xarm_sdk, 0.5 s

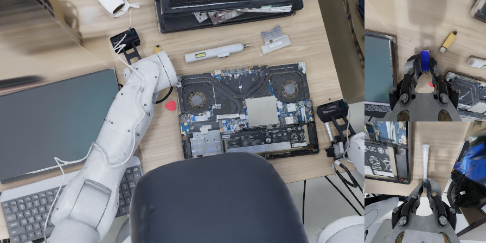R 205 -411 24, 17 2 -99, 10 -99 -1, 8. L 491 43 26, 29 7 -96, 25 -97 0, 19. Camera 158 8 1216, 16 -3 -99, -19 -98 0
right.set_servo_cartesian([204.5, -411.2, 24.4, -179.7, -9.8, 6.0])
right.set_gripper_position(55)
left.set_servo_cartesian([491.4, 43.4, 25.5, 179.9, -17.2, 14.6])
left.set_gripper_position(135)

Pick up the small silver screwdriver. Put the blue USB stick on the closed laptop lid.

right.set_servo_cartesian([205.2, -411.2, 64.1, -179.8, -9.9, 6.0])
right.set_gripper_position(0)
left.set_servo_cartesian([494.0, 43.5, 67.0, 179.8, -17.8, 14.5])
left.set_gripper_position(47)
